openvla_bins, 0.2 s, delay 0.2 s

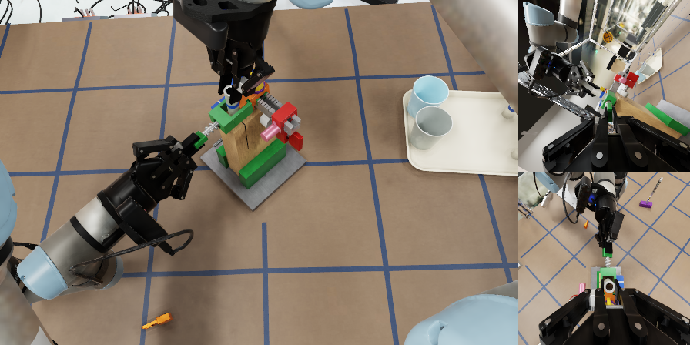R -46 -130 626, -19 62 76, -68 -64 35, 23. L -108 -51 653, 71 -67 23, 42 66 62, 10. Camera 809, -4 -41 -91

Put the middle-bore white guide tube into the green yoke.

128 128 128 128 128 128 1 129 127 128 128 128 128 0
